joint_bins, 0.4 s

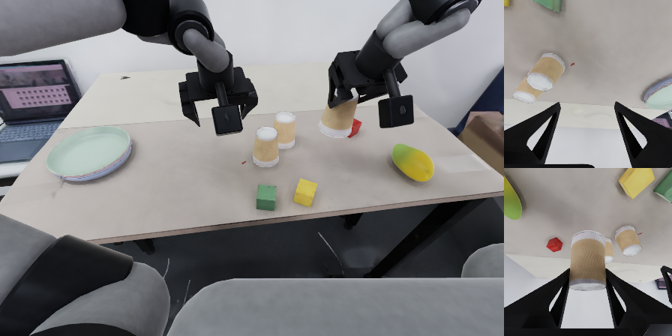R joints 28 131 82 -120 4 -55 -56, 465 -121 183, 41 10 -90, -25 97 -1, 53. L joints 36 134 87 -121 24 -27 -80, 465 126 145, 27 6 -96, -25 97 -1, 89. Torso joints 471. Base. Camera 65 61 406, 70 0 -72, 0 -100 0

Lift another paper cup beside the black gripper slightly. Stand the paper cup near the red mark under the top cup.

128 167 130 148 135 143 138 145 121 93 109 115 119 108 119 255 128 128 128 128
